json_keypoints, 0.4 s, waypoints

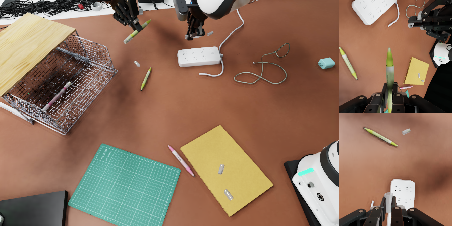R 514 -203 189, 18 19 -97, 98 6 20, 13. L 512 -19 246, -52 -48 -70, -46 -53 71, 12. Camera -133 -55 716, 53 -5 -85, -13 -99 -3
{"right": {"points": [491.5, -225.4, 305.0, 497.6, -204.1, 186.0, 529.6, -202.1, 192.5]}, "left": {"points": [574.5, 38.7, 330.4, 504.4, -27.4, 257.1, 519.2, -10.3, 234.5]}}

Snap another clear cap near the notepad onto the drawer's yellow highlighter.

{"right": {"points": [556.5, -179.9, 340.1, 577.9, -152.6, 224.8, 593.3, -142.0, 231.9]}, "left": {"points": [574.4, 38.7, 330.4, 507.1, -24.2, 252.8, 516.4, -13.5, 238.7]}}
